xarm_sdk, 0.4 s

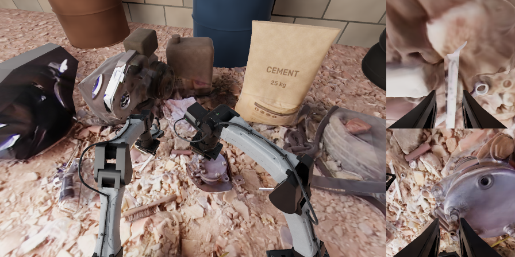R 334 2 230, 14 17 -98, -51 -83 -22, 26. L 488 242 39, 5 -1 -100, -47 -88 -1, 33. Camera -51 41 850, 64 -2 -77, -5 -100 -2
right.set_servo_cartesian([334.2, 2.5, 229.7, -167.5, -1.8, -31.7])
right.set_gripper_position(225)
left.set_servo_cartesian([487.6, 242.3, 38.9, -179.2, -2.5, -28.2])
left.set_gripper_position(282)

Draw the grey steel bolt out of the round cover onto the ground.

right.set_servo_cartesian([332.6, 0.9, 212.9, -168.3, -1.6, -31.6])
right.set_gripper_position(229)
left.set_servo_cartesian([489.5, 240.7, 19.2, -179.0, -3.1, -28.3])
left.set_gripper_position(273)
